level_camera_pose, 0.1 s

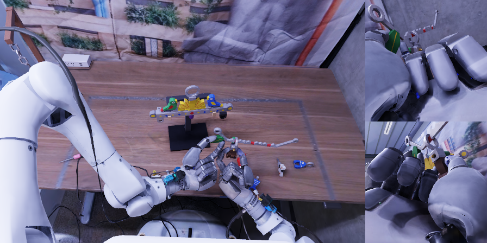R 161 667 363, 5 -66 75, 100 -1 -8, 20, tips -47 -150 238, -44 -176 237, -19 -135 143, 4 -133 146, 21 -137 140. L 106 611 365, 63 -66 40, 75 66 -10, 22, tips -78 151 215, -80 184 217, -35 141 113, -14 141 110, 7 145 107. Camera 881, 0 81 58, 100 0 0
R540667341505434575600499492020t500500500i500500500m500500500r500500500l500500500 L527653341563434540575566490022t500500500i500500500m500500500r500500500l500500500

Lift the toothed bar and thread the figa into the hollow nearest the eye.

R541667340506435575600499492033t498504501i499497501 L527653341563434540575566490000t500499500i500501500
